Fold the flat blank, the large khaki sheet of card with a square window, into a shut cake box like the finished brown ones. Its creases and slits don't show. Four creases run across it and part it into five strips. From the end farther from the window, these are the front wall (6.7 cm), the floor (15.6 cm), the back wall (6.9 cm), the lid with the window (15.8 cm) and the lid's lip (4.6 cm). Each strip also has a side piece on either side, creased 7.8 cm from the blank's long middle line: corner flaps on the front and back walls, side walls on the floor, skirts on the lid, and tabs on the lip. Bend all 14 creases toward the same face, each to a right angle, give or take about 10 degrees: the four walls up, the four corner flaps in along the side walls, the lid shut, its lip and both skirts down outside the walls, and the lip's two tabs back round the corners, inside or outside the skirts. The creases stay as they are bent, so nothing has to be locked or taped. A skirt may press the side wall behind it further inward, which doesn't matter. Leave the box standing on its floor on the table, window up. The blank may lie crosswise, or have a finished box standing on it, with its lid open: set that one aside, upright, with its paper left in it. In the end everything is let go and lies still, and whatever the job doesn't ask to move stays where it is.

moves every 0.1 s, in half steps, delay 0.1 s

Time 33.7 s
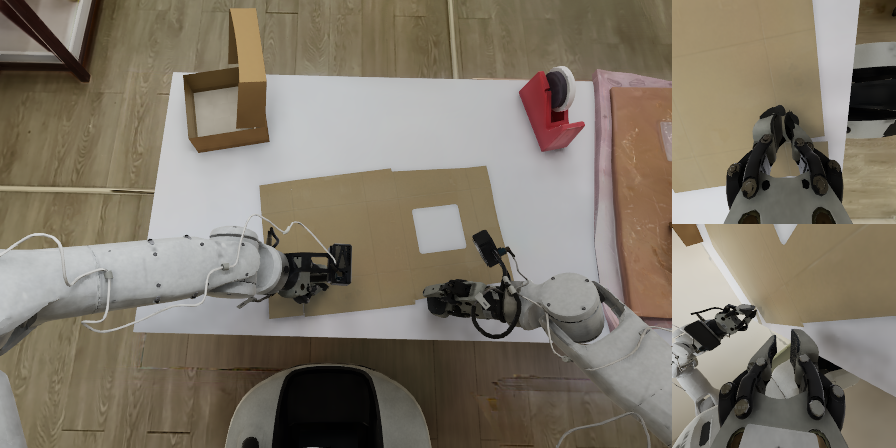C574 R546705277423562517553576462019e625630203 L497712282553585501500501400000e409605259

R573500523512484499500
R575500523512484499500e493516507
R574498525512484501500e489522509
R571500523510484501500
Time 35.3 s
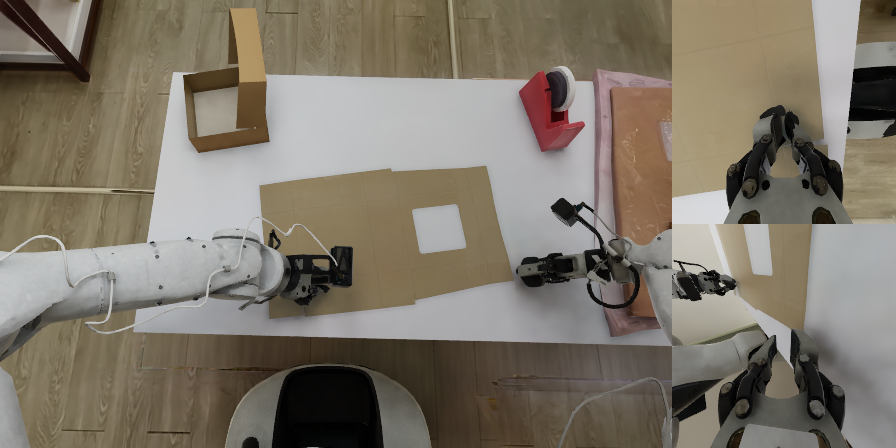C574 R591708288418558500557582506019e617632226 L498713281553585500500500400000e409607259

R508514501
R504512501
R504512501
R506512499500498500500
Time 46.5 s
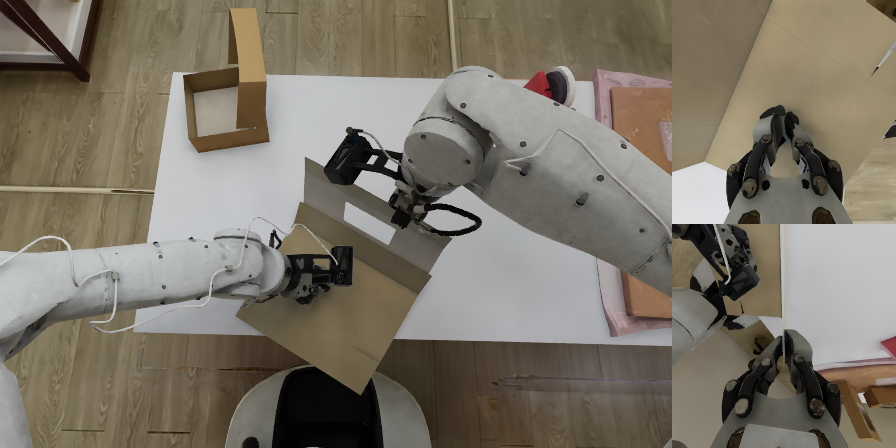C574 R526656300491599494547510588003e588577252 L498714282554584501500501400000e410608259

R460492501510462497498 L498504498
R476494501506478497498e470474500 L498504498
R478496505504480500498e469474498 L498502496
R481492510506474497498 L498502496
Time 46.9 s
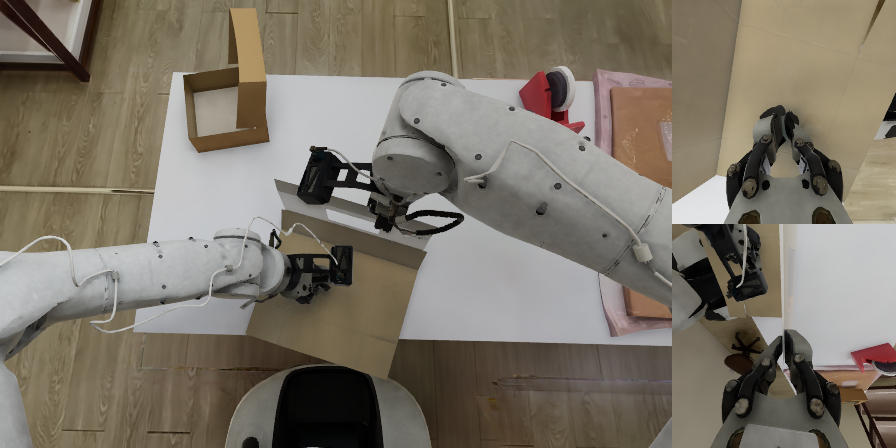C574 R520655300493600498527504596002e582574253 L498714282554584501500501400000e410608259

R481494508506476497498 L498502496
R485494508504480500498 L500504496
R487496508502484500498 L500504496
R487496508500486500498e480486498 L500504496
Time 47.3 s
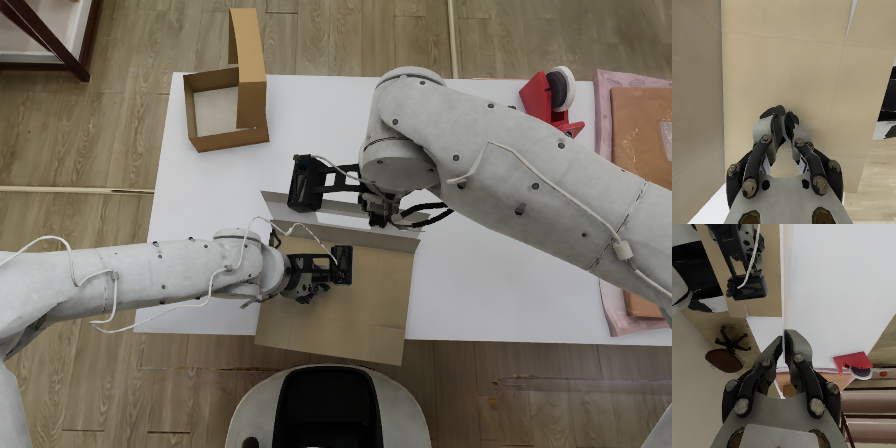C574 R517654302495600500511501599002e578572254 L498714282554584501501501400000e410608259

R487496508500486500498e478484499 L500504496
R489494507502488500498 L499504494
R491494507502488500498 L499504494
R493494505502492500498 L499504494
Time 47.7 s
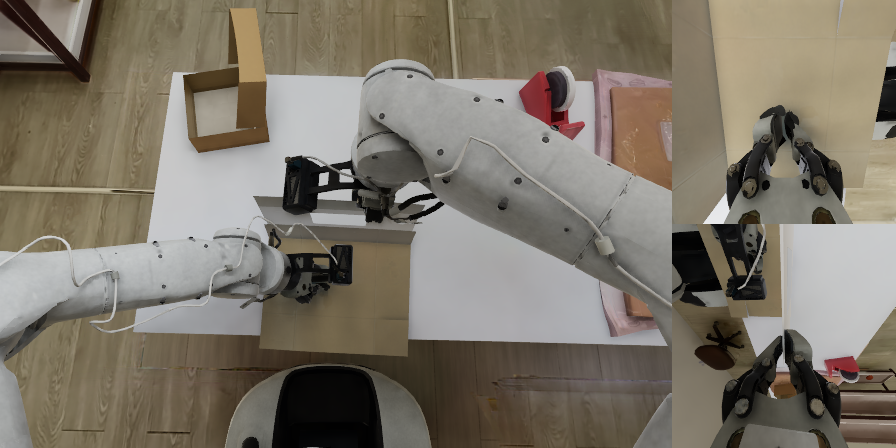C574 R515654303495600499503501600002e575571254 L498714283554584501501501400000e410608259

R496496502 L499504494
L499504494
L499504494
L499504494
L499504494
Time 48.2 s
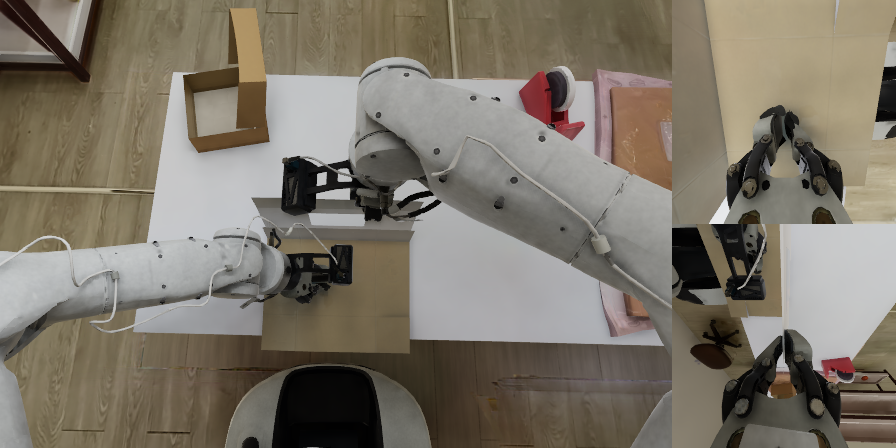C574 R514654304495600500501500600002e574571254 L498714283554584501501501400000e410608259

L499504494
L499504494
L499504494
L499504494
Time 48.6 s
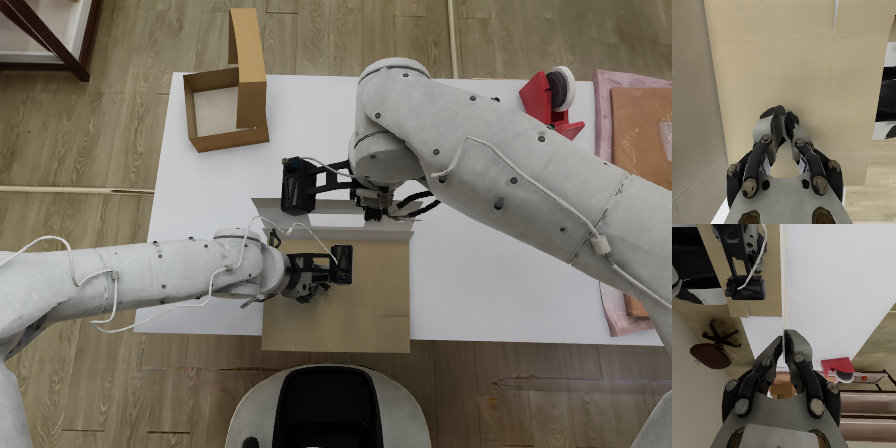C574 R514654304495600500501500600002e574571254 L498714283554584501501501400000e410608259

L499504494
L499504494
R500498500500500500517 L499504494
R500500500500500500518 L499504494
R500502500500500500514 L499504494
R502504500 L499504494
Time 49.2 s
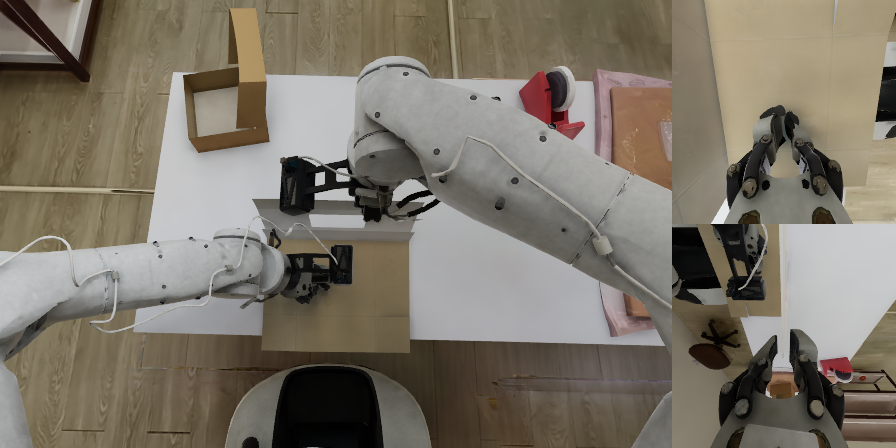C574 R514653304495600500500500600017e574571254 L498714283554584501501501400000e410608259

R502504500 L499504494
R502504500 L499504494
L499504494
R500472500 L499504494
R500440500 L499504494
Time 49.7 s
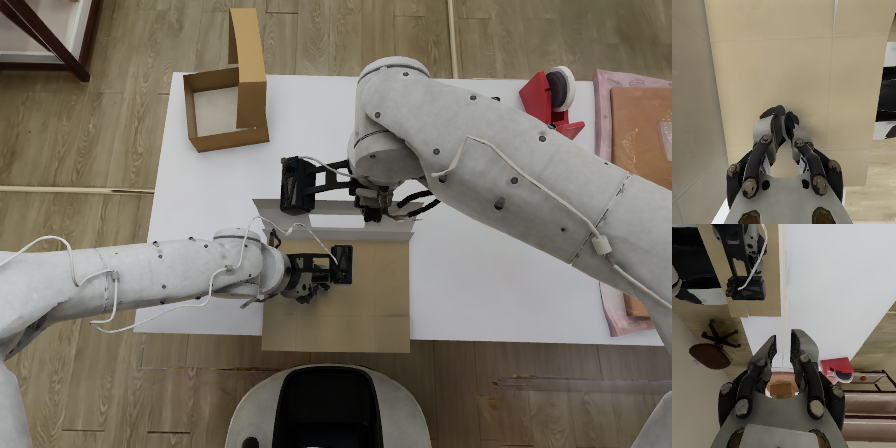C574 R514653304495600500500500600019e575571254 L498714283554584501501501400000e410608259

R510452515495512509495 L499504494
R524484527488526518495 L499504494
R536504532484532518492 L499504494
R536508532484532518494e514514502 L499504494
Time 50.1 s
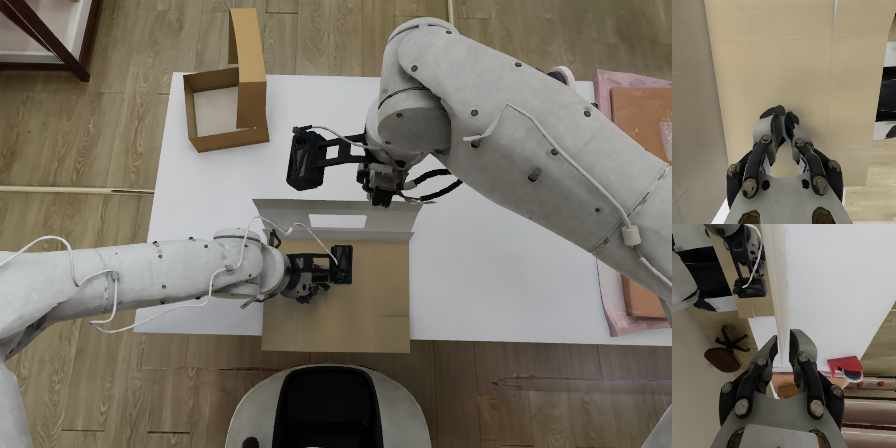C574 R518646307486599494514508599013e577571253 L498714283554584501501501400000e410608259

R532506530484530518493e512512503 L499504494
R538506534486532516500 L499504494
R536516528484532516493 L499504494
R533526522484532518500 L499504494
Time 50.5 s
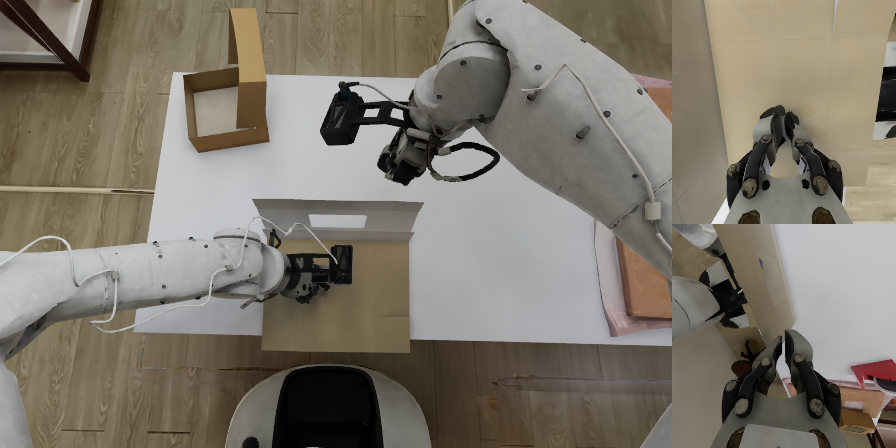C574 R524648313471595487533522592000e581575254 L498714283554584501501501400000e410608259

R530538514484532518500 L499504494
R529546509482532518500 L499504494
R529552505482530518500 L499504494
R529554505484530516500 L499504494
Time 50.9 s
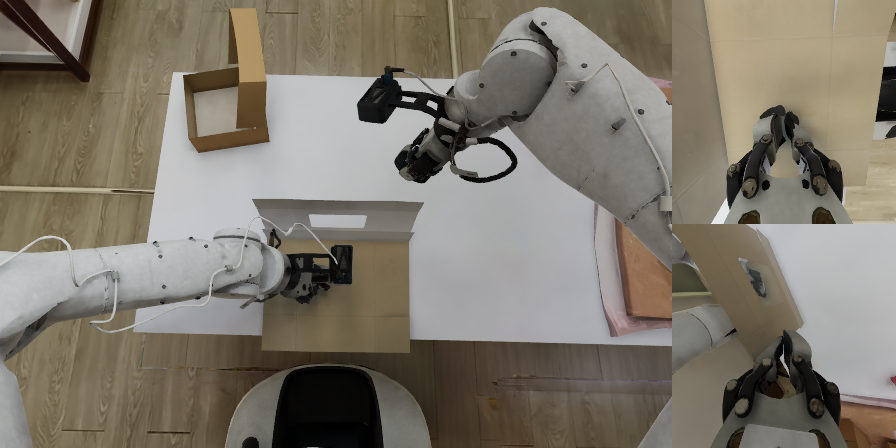C574 R529656315456588485547538580000e587582255 L498714283554584501501501400000e410608259

R529552505484532516500 L499504494
R527550505482532518500 L499504494
R525554503482532518500 L499504494
R523560503482532518500 L499504494
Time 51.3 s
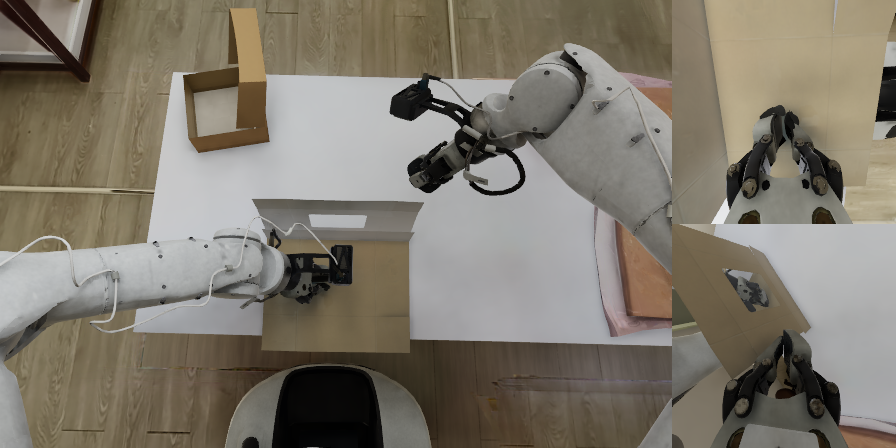C574 R534666316442580486558553562000e593591254 L498714283554584501501501400000e410608259

R512566501482530518500 L499504494
R504572500484530516500 L499504494
R498574498484530516500 L499504494
R500574496482530518500 L499504494
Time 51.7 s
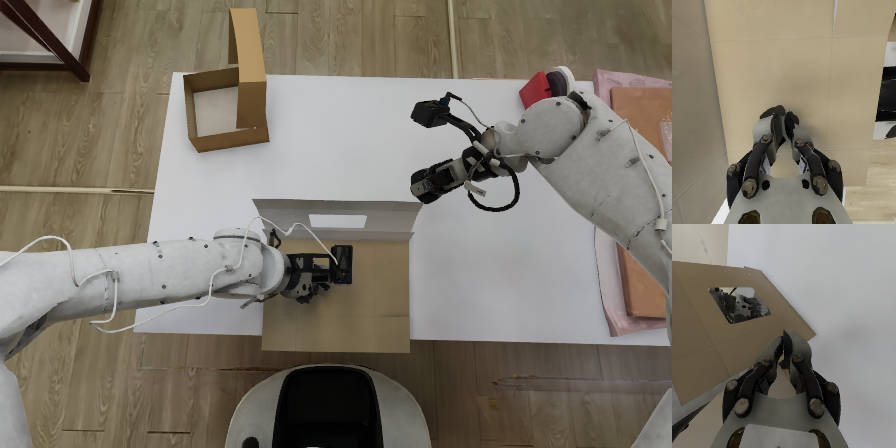C574 R534677317431572491561565546000e596599254 L498714283554584501501501400000e410608259

R500576498482532518500 L499504494
R500574498482532518500 L499504494
R498574498482530518500 L499504494
R500574498482530516500e506572485 L499504494
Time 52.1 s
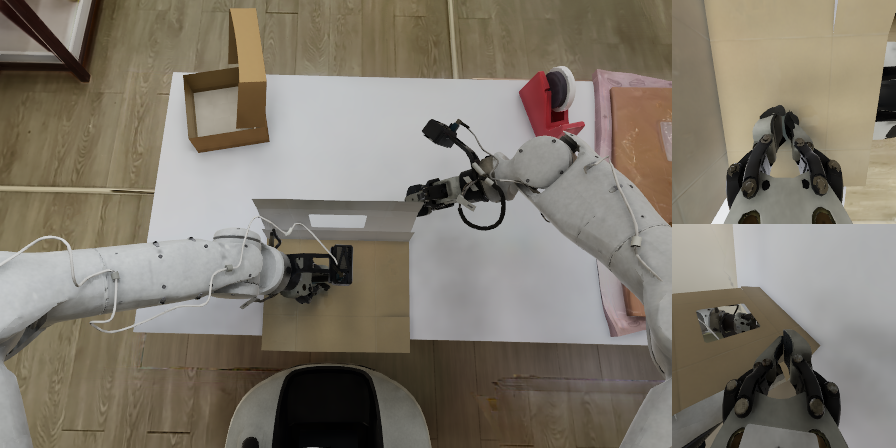C574 R534691317421561499559577524000e598610253 L498714283554584501501501400000e410608259

R498574498482530516500e506574483 L499504494
R498572498484532518500 L499504494
R498574498484532518500 L499504494
R498574496482530518500 L499504494
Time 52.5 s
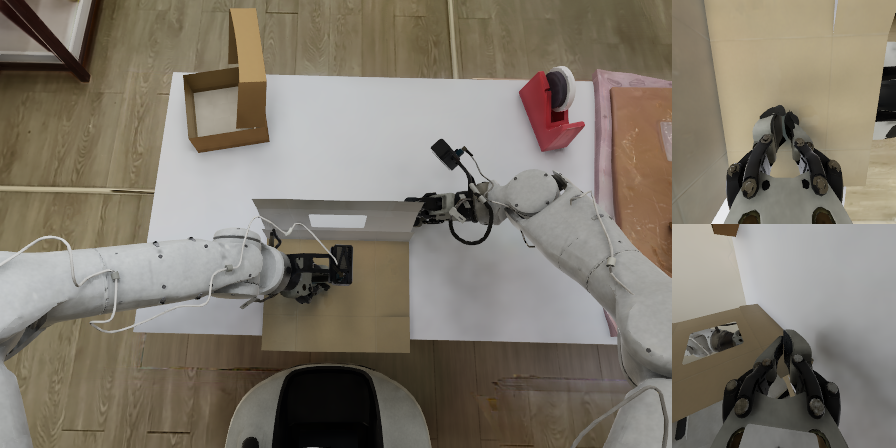C574 R533705317415552511552585502000e598623250 L498714283554584501501501400000e410608259

R503544473489518511500 L499504494
R508514449497506504500 L499504494
R507496439 L499504494
R497492440 L499504494
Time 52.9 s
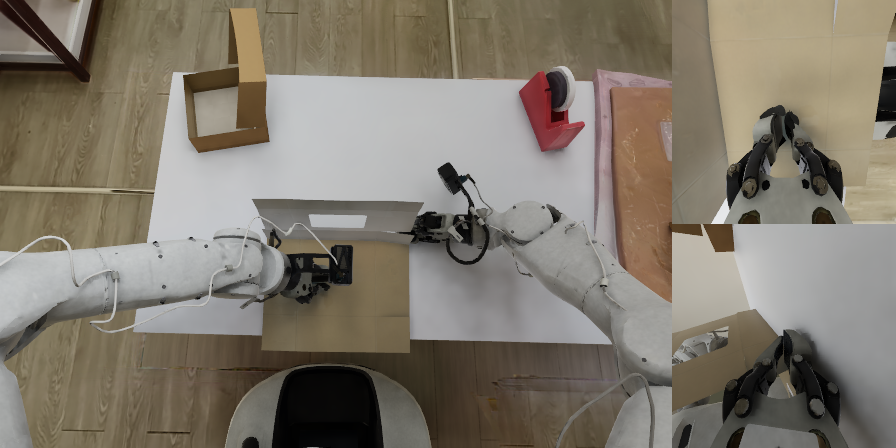C574 R534713311413547517546588491000e601628246 L498714283554584501501501400000e410608259

R481490442e540490467 L499502494
R471492447e535494470 L499504494
R458488457 L499504494
R453490459 L499504494
